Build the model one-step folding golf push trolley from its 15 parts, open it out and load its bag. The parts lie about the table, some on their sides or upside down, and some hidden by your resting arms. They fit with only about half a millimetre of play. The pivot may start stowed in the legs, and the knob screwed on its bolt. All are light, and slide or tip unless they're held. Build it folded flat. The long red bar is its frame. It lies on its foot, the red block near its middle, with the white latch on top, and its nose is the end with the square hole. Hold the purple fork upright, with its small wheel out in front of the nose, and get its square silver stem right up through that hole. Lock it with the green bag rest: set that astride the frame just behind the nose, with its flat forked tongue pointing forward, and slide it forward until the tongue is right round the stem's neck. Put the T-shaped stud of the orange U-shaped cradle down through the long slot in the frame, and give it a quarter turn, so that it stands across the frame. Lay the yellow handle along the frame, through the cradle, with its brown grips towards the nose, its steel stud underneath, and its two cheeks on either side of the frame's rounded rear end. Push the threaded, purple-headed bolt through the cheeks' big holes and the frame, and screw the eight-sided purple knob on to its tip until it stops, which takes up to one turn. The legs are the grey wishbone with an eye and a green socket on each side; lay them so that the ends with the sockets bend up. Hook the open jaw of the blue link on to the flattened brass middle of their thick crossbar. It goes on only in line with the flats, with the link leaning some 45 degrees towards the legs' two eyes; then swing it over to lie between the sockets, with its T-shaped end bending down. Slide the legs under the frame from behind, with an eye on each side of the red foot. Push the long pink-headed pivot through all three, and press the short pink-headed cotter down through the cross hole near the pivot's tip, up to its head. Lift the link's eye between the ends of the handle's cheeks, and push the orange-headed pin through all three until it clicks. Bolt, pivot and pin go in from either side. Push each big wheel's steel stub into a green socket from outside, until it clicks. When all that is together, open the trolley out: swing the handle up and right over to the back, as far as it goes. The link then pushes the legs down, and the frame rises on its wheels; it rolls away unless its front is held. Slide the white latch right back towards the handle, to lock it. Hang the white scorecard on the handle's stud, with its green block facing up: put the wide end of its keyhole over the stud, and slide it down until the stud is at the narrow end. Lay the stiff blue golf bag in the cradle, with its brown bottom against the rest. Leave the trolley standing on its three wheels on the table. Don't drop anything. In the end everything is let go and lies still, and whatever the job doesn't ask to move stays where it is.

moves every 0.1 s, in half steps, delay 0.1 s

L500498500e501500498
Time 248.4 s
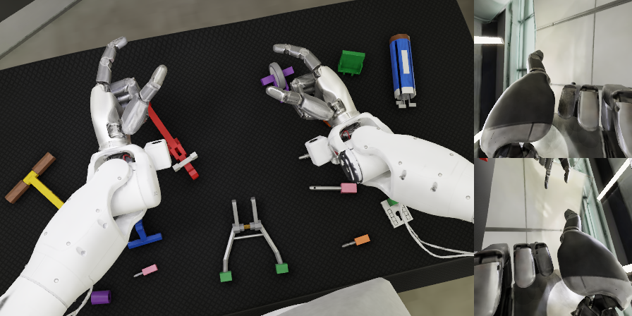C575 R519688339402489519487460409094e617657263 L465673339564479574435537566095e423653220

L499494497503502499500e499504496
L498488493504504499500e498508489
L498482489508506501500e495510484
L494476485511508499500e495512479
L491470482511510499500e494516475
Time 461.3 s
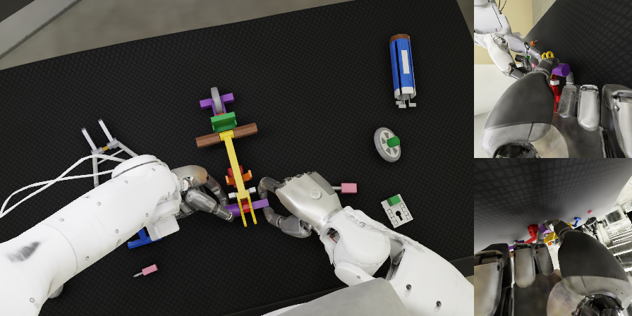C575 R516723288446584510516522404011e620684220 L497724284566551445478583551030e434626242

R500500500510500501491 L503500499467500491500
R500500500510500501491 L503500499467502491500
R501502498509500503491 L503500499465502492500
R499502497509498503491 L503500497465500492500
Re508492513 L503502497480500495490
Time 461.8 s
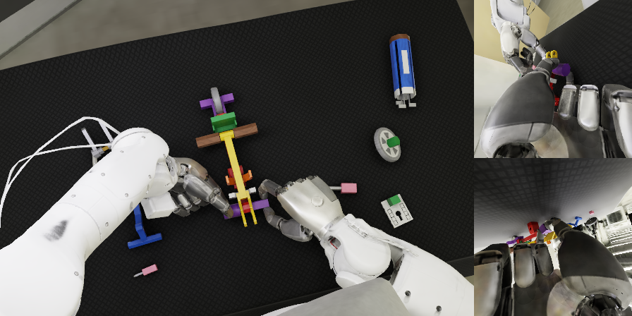C575 R516723288444581518515531406011e622683221 L497724284570525433486597521030e442633246

Re506492515 L503502499496502499490
hold
hold
hold
hold
R502500501496500499491 L499500497516500503500
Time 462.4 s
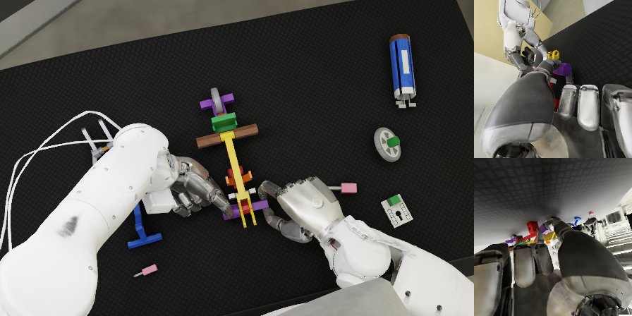C575 R516723288444581518515531406011e623682223 L497724284569523432487597519023e443634246

R502500501492500497491 L499500497529500508500
R499498502491500497491 L497498501533498509500
R499500502489502496491 L497500501533498507500
R499500502490502499491 L497498503533500507500
R500498500490500499491e502496513 L497498501535500510500e481466487
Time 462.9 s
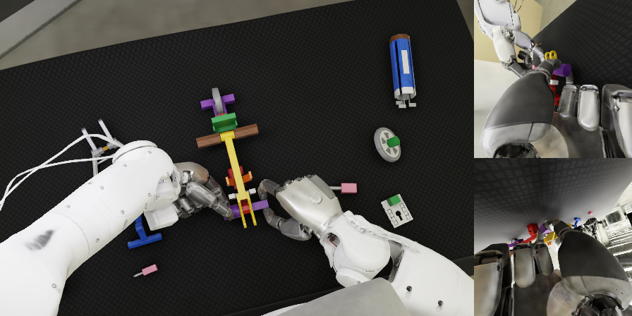C575 R516723288446583511515523404011e622682224 L497724283567547443480586547022e436627243

R500498500489500496491e502496513 L499500502535500510500e483468488
R500500500491500497491 L499500504533500507500
R500500500490500499491 L497498503533498507500
R500498500488500498491 L497498501535498510500
R500498500491500497491 L497500501535500510500
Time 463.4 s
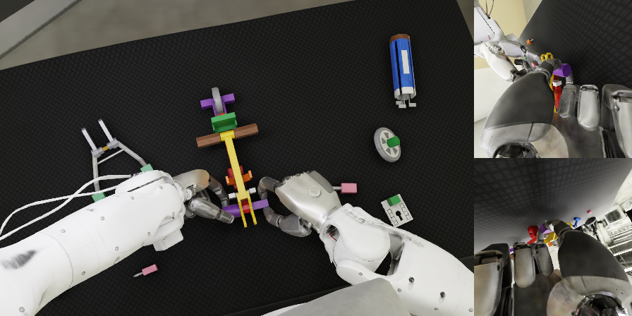C575 R516723288448586503516513402011e622682226 L497724283562569462473564572022e431621239

R500500500491500497491 L497500503533500509500
R500500500488500498491 L497500503533498507500
R500500500488500498491e486512491 L497500501535498508500
R500500500494500498491e489510488 L497500501519500507500
hold
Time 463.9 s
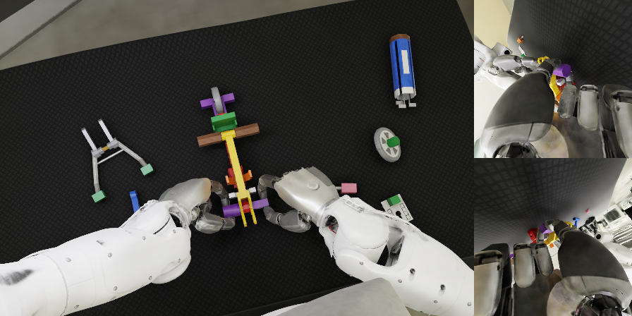C575 R516723288450587496516505401011e620683226 L497724283557580483470540587022e429619237

hold
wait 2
R500498500500500500514
R500500500500500500512
R500500500500498500508
hold
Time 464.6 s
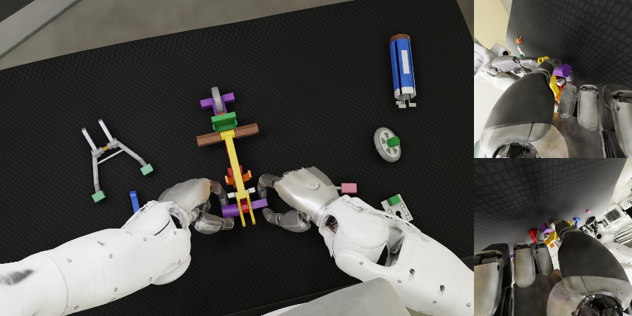C575 R516723288450587497516505401019e620683226 L497724284557581483470540587022e429619237

hold
hold
R503488499
R508478501
R510478501
R508478501e500504483
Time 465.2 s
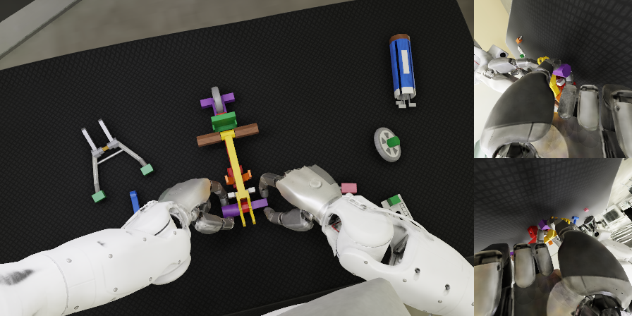C575 R517719288450587496517505402019e621683226 L497724284557581483470540587022e429619237

R511476499e496506480
R507478498
R508478501
R510476501
R508478501e497506484
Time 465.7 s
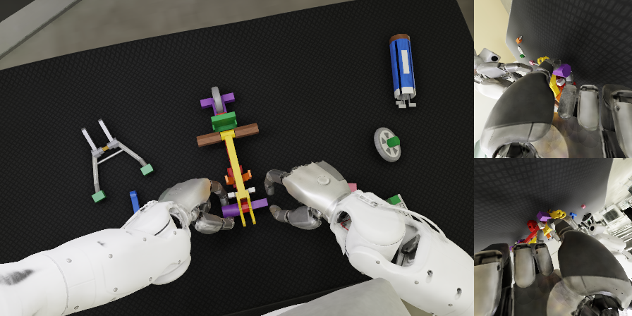C575 R519713288450587496517505402019e622683223 L497724284557581483470540587022e429619237

R504490499e493508485
hold
hold
hold
L500500500500500500480
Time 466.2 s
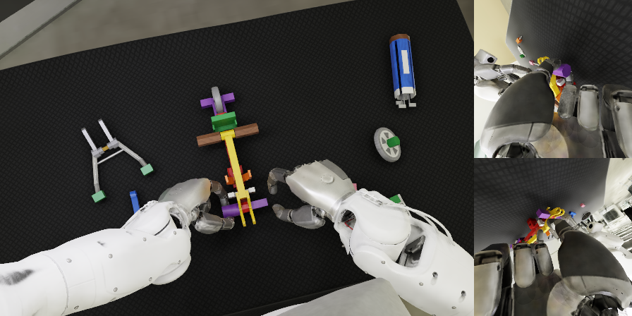C575 R520712288450587496517505402019e621683222 L497724284557581483470540587022e429619237

L500500500500500500480
L500500500500500500481
L500500500500500500481
L500500500500500500481
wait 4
L494502500500512500490
L487504500500526500490
L487502502500530500490
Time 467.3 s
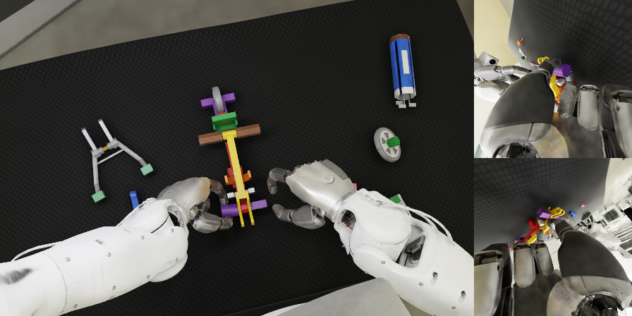C575 R520712288450587496517505402019e621683222 L496724284555580478478540589022e429619237

L489500502500530500490
L488500504500530500490
L488502504500530500490
L490502505500532500490
L490500505498532499490
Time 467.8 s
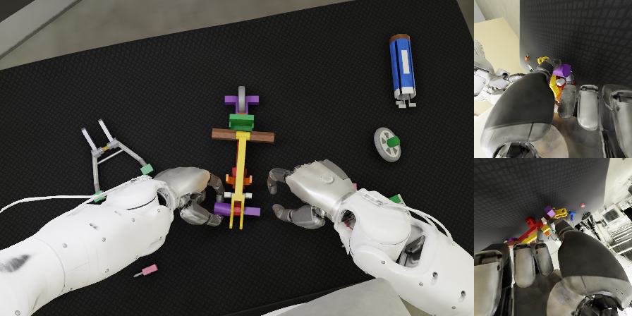C575 R520712288450587496517505402019e621683222 L492724286547581463505539592022e432618239

L495500502497516501490
L497502503499514502490
L494502506500522500490
L496502505500520500490
L497502503500518500490
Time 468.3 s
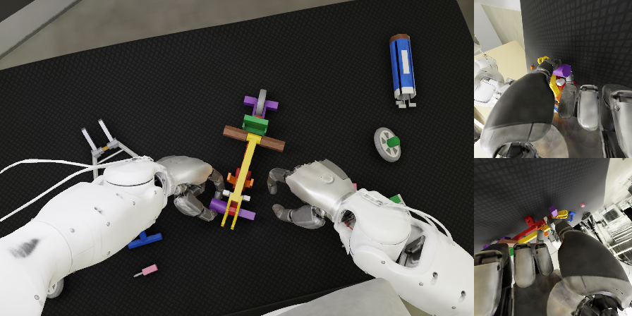C575 R520712288450587496517505402019e621683222 L491724287539581455521539590022e435619242

L496500505500518500490
L497500503498516499490
L497502501498512499490
L499502504499512502490
L499502504499514502490
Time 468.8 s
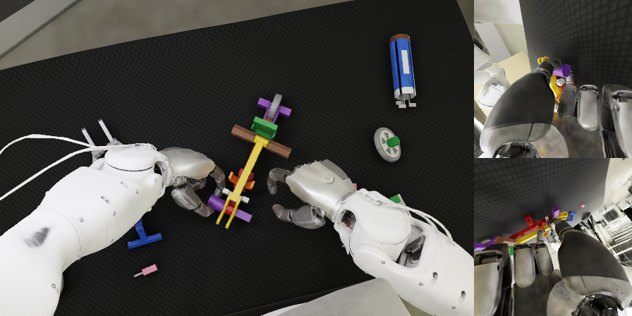C575 R520712288450587496517505402019e621683222 L490724289532581450533539586022e438621245

L499502504500516500490e501518503
L497502503500516500490e500520500
L497502501498510499490
L499500504498508499490
L501500504500512500490
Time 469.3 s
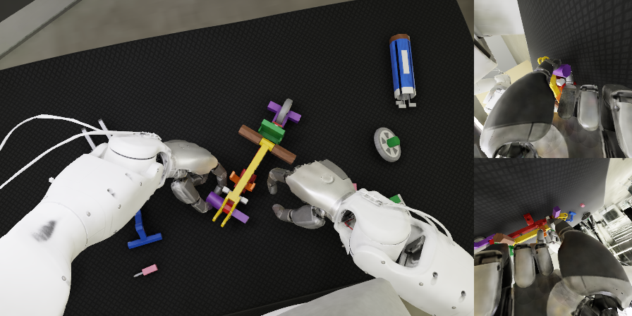C575 R520712288450587496517505402019e621683222 L489724291527580447543539581022e440624246

L501500504500514500490
L499500504499514502490e504518501
L499500504499512502490e498518499
hold
hold
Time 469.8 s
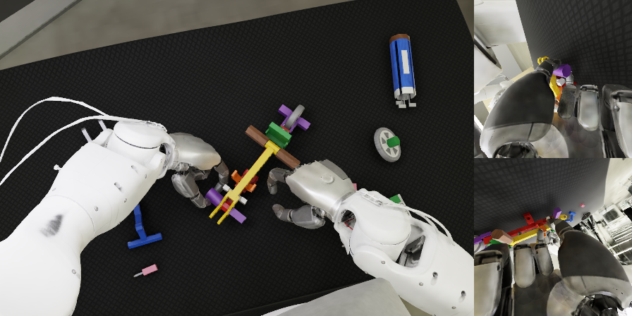C575 R520712288450587496517505402019e621683222 L489724292521581445551539577022e442626247

hold
hold
L501500498498500499514
L501500498500500500510
L500500500500500500508
hold
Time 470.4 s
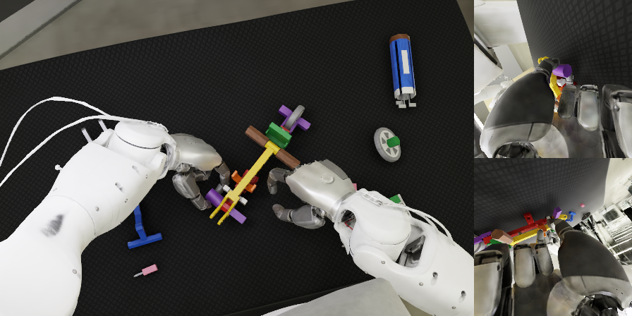C575 R520712288450587496517505402019e621683222 L489724292521581445551540576027e442626247

hold
hold
L498490506
L495482513
L494478517
L495478515
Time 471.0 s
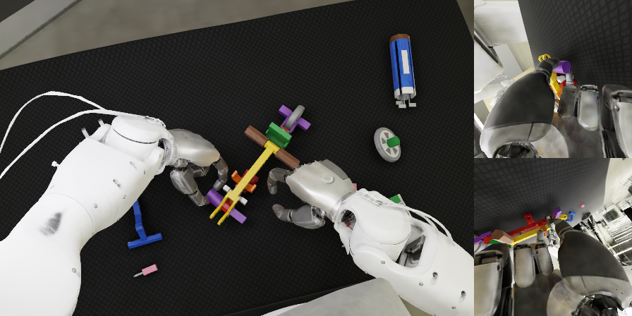C575 R520712288450587496517505402019e621683222 L488721294521580444551540576028e442626247

L495476515e489502494
L495476515e487504494
L495490509
hold
hold
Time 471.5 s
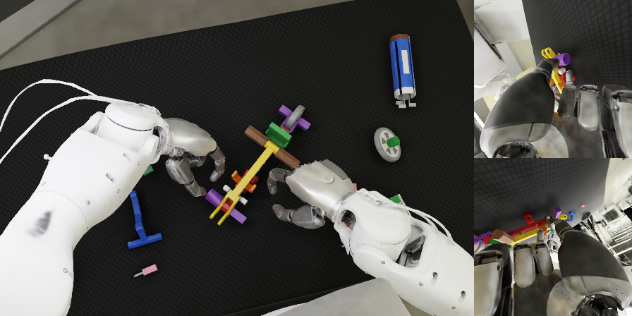C575 R520712288450587496517505402019e621683222 L487717297521580444551540576028e440624245

hold
L489496501501498503500e493494496
L458484498504494508500e474476485
L419468495508488513500e452452467
L390454487511484517500e436436446
L381442476515480518500e427430424
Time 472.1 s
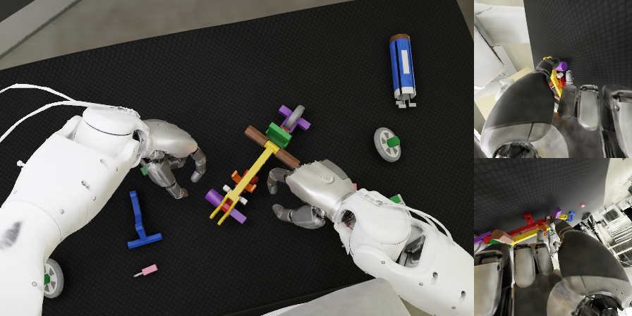C575 R520712288450587496517505402019e621683222 L472711295517585450541540582028e432617237

L388436463516476514500e423432404
L406434455518476508500e428442389
L435438448520478505500e438458379
L464444450521480501500e446478380
L490450456521482495500e458496388
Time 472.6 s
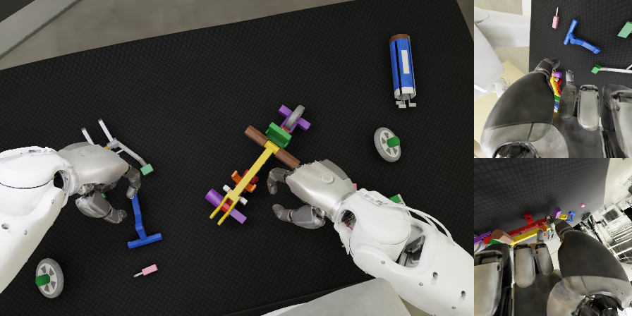C575 R520712288450587496517505402019e621683222 L452695281518593468521528594028e415604212

L510458465520486492500e471506405
L516466478515490493500e481512432
L510480489510494495500e490510461
L503492497e496504486
hold
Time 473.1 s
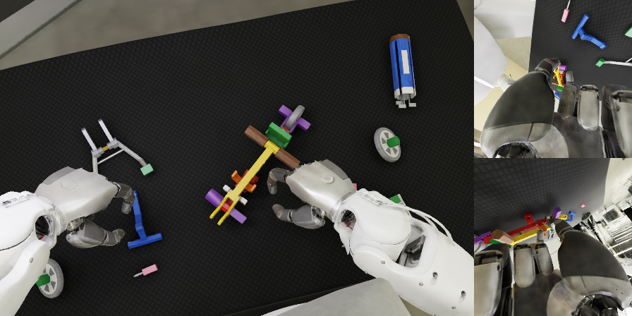C575 R520712288450587496517505402019e621683222 L454688276525595480515517598028e409605195

hold
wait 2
L500506500e499502502
L502520501503496499500e497508501
L503538499508492496500e496516501
L504554495511488493500e494524498
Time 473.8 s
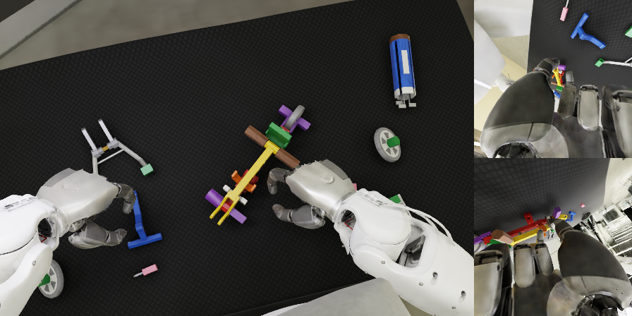C575 R520712288450587496517505402019e621683222 L454692276527595484512513598028e409607194

L505566491511484491500e493532496
L505572485513480492500e492536493
L506574477514476490500e493536489
L505570468513472487500e494536487
L503564461513470487500e495536484
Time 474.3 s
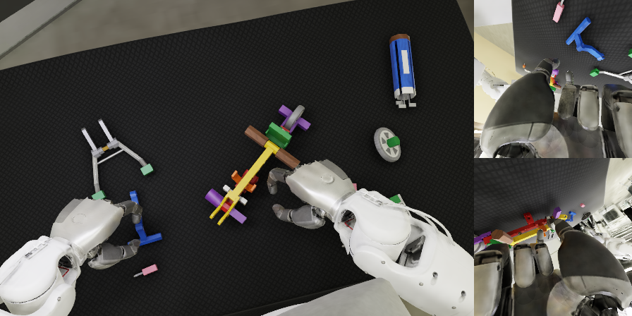C575 R520712288450587496517505402019e621683222 L456711271537593503492500600028e407616192

L500558456510468489500e496534480
L498550451508466488500e496530480
L494540449508468488500e498526480
L494532451506472489500e498522480
L493524458504476493500e500516483
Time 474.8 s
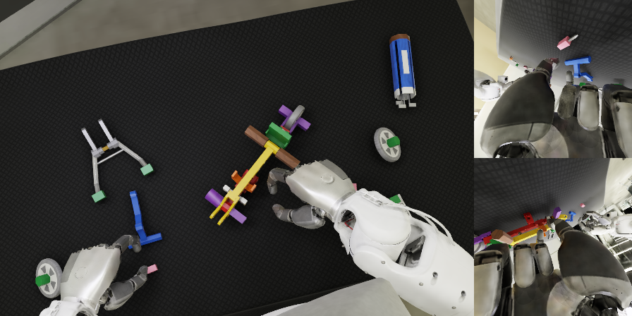C575 R520712288450587496517505402019e621683222 L455723259543587523462494592028e406623187

L494516468504482495500e500512487
L496510480501488496500e501506492
L499504491e499502496
hold
hold
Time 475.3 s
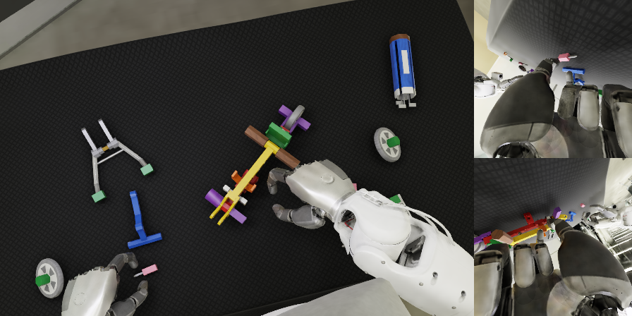C575 R520712288450587496517505402019e621683222 L454725254542586529453493588028e406625186

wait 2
L503506503500500500495
L507514504500502500495
L507516504
L507516504e501516511
L509516505e502520505
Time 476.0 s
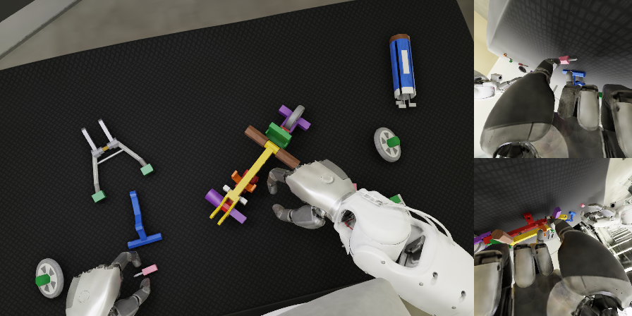C575 R520712288450587496517505402019e621683222 L456728256543586529454493589025e406627191

L508518501
L509518505
L507516504
L506508502e501514492
Le500512483
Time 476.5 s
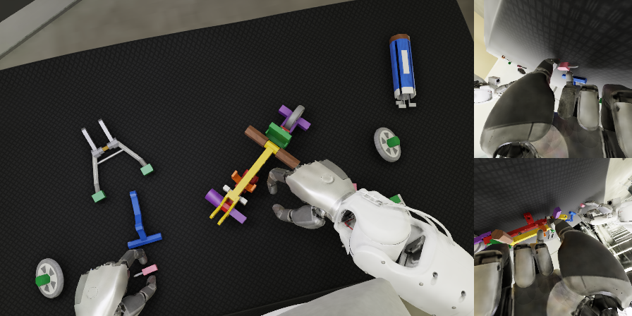C575 R520712288450587496517505402019e621683222 L458732257543586529455493589025e407630194

L497504497
L498502499500500500477
L500500500500500500477
L500500500500500500494
L500500500500500500494
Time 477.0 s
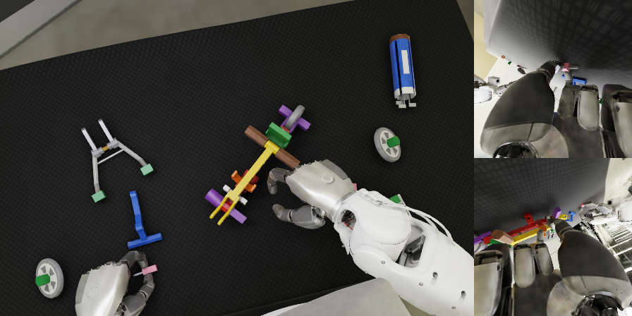C575 R520712288450587496517505402019e621683222 L457732257543586529454493589009e407631191

L500500500500500500494
L500488500
L500476500
L498476499
L498476499
L500474500
L499478502
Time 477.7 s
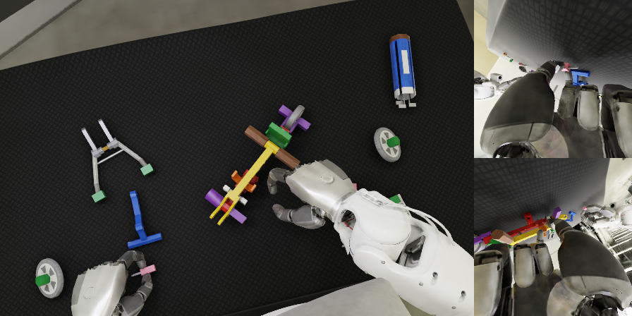C575 R520712288450587496517505402019e621683222 L458725256543586528454493589009e406629186

L497488501e500502477
Le501504485
L501502496
hold
hold
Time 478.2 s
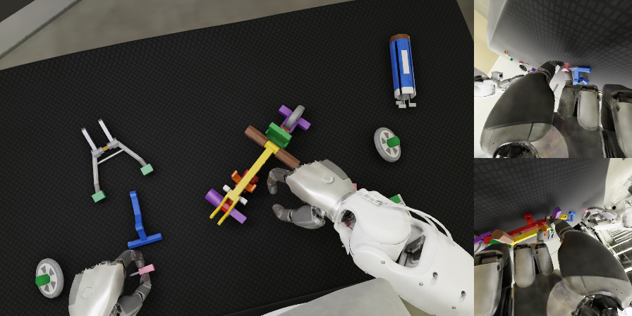C575 R520712288450587496517505402019e621683222 L457724257543586529454493589009e406629183

hold
L511496506502504501494e501502504
L537484521504518506494e501506511
L562470534507530509494e500512519
L569464539511532512494e501514522
L562466534513530513494e502516520
L542478521507518509494e502512513
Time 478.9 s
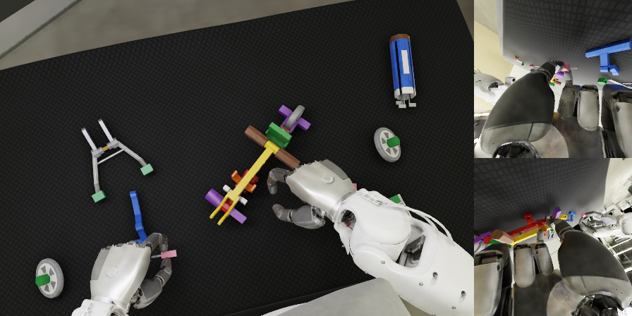C575 R520712288450587496517505402019e621683222 L472716265541587526478482596009e406631186

L515492505501506503494e501504504
hold
hold
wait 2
L503500503502502501494e501502504
L511500512503506503494e502508513
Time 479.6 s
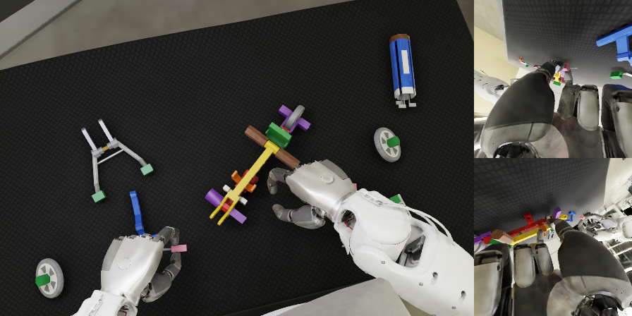C575 R520712288450587496517505402019e621683222 L474715266541588526481481596009e407633188

L522496527506510506494e503514522
L533494539510514508494e506522532
L543490549512516508494e508530537
L553484556514518509494e514538541
L559480563516516508494e517546542
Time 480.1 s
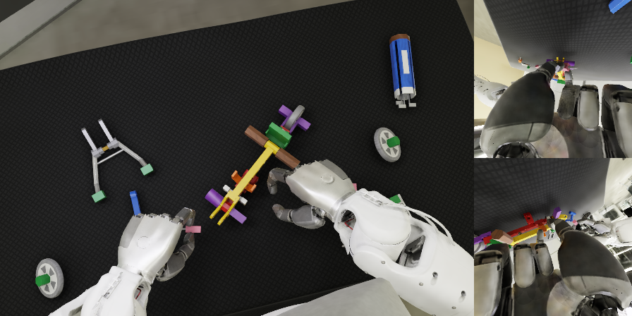C575 R520712288450587496517505402019e621683222 L483712278538588530495470595009e409639196

L563474568517512506494e522554539
L564468573518508504494e527560537
L557464573517504500494e534564531
L547462571515498499494e536566523
L536464567513492498494e540564518
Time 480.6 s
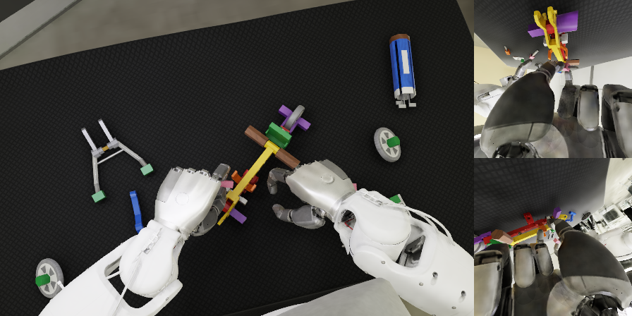C575 R520712288450587496517505402019e621683222 L498703298537583542502454589008e416654204

L523466563512488496494e540560512
L509472554508488494494e539554505
L497478546506486496494e536548500
L492486535503486497494e530538498
L492492525501490496494e522528497
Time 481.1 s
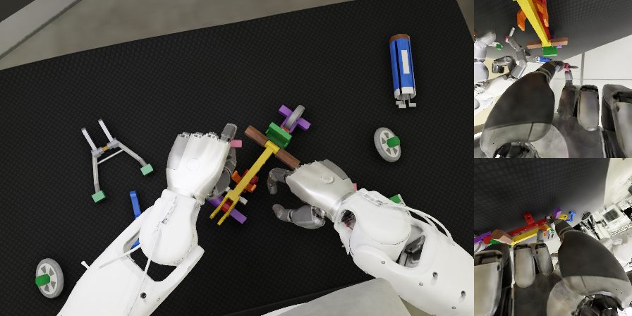C575 R520712288450587496517505402019e621683222 L499696312533578553489448585008e425667206

L493496514501494498494e514516496
L499500504e504506499
hold
hold
hold
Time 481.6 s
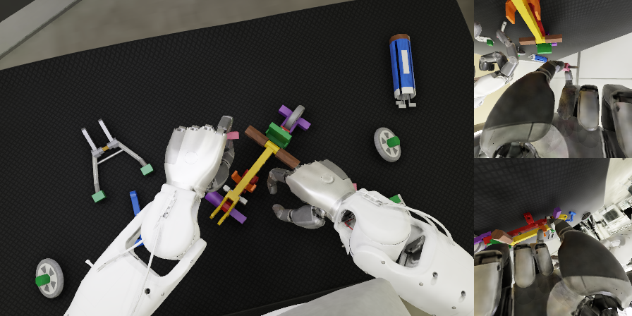C575 R520712288450587496517505402019e622683222 L498695314533578554486448584008e428670206

hold
R510472508497502501500e503498503
R530412519495504502500e511490512
R542372514497500501500e515484518
R534398501e512488515
R515458499e506494508
R502492501
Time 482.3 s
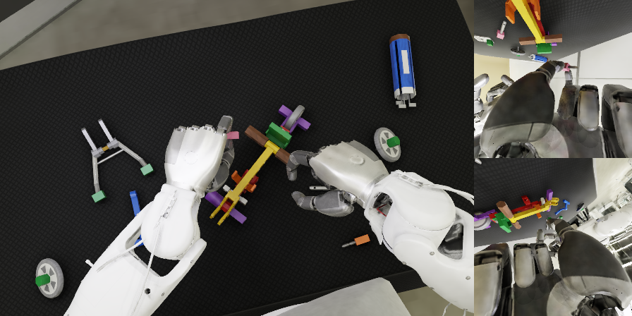C575 R527690290449586495516503401019e624681224 L498695314533578554486448584008e428670206

R500500500
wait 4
R505492504498498499500e498500506
R514476513496500501500e497500509
R514474513495502502500e495502509
R506488506e497502503
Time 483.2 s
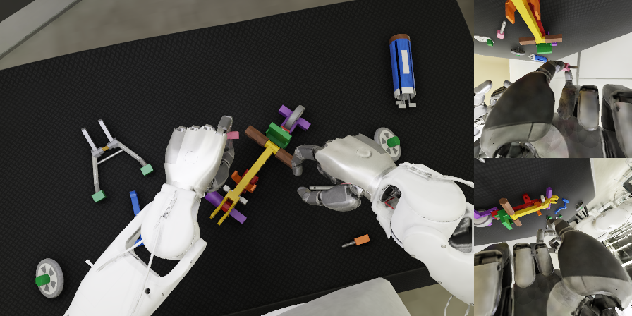C575 R529686292449585492516501401019e624680226 L498695314533578554486448584008e428670206

hold
hold
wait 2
R514498503e509494499
R537492509496500501500e527482495
R540490507e529478495
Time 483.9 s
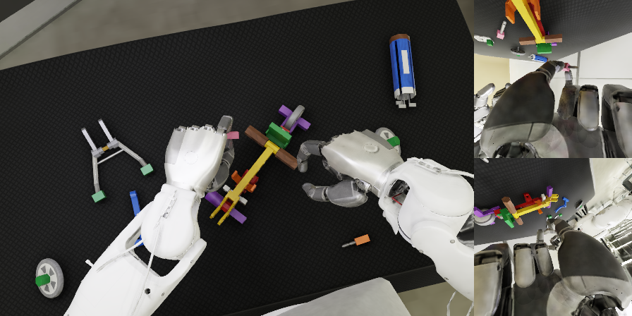C575 R533685293448585491516499401019e625680225 L498695314533578554486448584008e428670206

R520496503e514490496
hold
hold
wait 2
R496502499497498501500e499500504
R487506495493496502500e496500511
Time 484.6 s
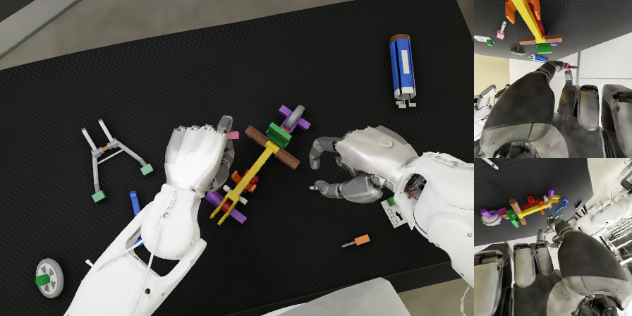C575 R535684293448585490516498401019e628677226 L498695314533578554486448584008e428670206

R474510491488492504500e492500525
R463514485482486504500e490498535
R456518481476482502500e486494546
R454520480472480501500e484488554
R453520475470478500500e484482560
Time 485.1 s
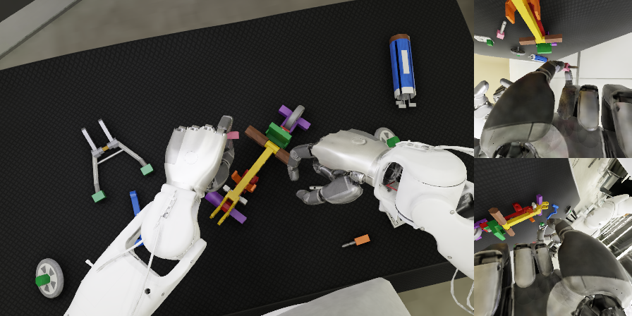C575 R525689289449579466530479407019e625676236 L498695314533578554486448584008e428670206

R458520475467478497500e482476564
R465522479466478495500e480468569
R474520485465480490500e480460569
R486516491464484488500e480452569
R497512503465488484500e484444566
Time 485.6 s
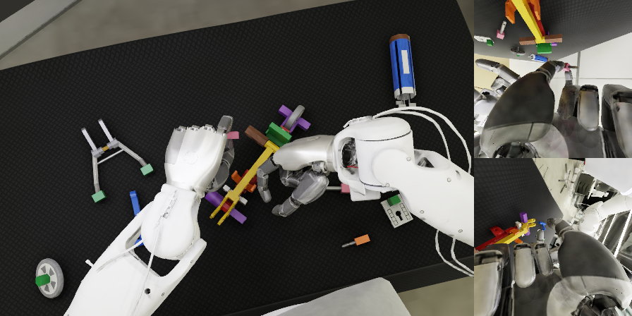C575 R516695283463563432544448427019e620666253 L498695314533578554486448584008e428670206

R511508517469494481500e485436562
R521500531470500481500e487432555
R531492546472504482500e487428549
R537484559477510481500e489424543
R540474567481516483500e493424533
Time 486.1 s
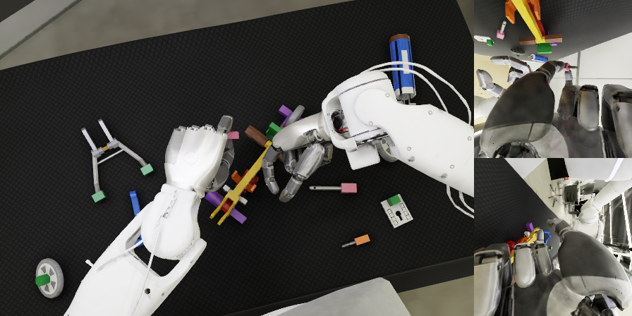C575 R522695292472546416533422446019e616649268 L498695314533578554486448584008e428670206

R544464574486520487500e495426526
R547456580489522490500e498428518
R547452578492522493500e497434514
R545450571496522494500e499440508
R540450562497520497500e501450504
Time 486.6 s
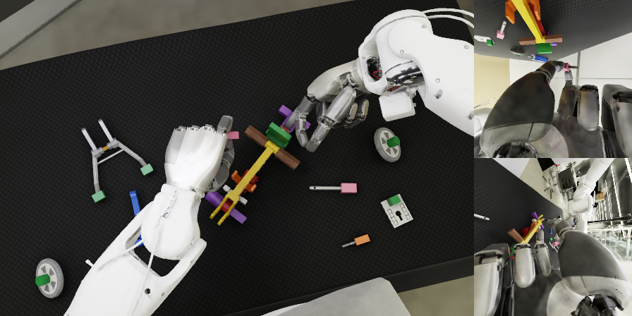C575 R535684312459540418515414451019e615631273 L498695314533578554486448584008e428670206

R533456552499516497500e499460502
R526468536501512498500e500472500
R514480522500506500500e503484499
R506492508e500494500
hold
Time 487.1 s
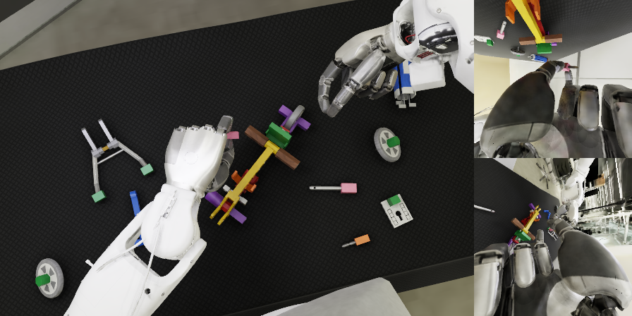C575 R540677320452540422509414450019e615624274 L498695314533578554486448584008e428670206

hold
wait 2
R489506501e492500504
R463520502497502501500e469502515
R431538504494502500500e438504525
R408550504494500500500e413506531
